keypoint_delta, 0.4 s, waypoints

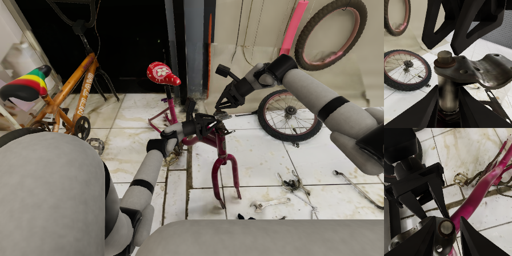R 84 444 532, -71 70 3, 26 22 94, 27. L 77 497 510, 95 -5 31, 29 -27 -92, 21. Base. Camera 923, -2 73 69, 100 3 0

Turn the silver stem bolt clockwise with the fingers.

R499500500499500495501502504 L501500500498502506502498494 B500500501
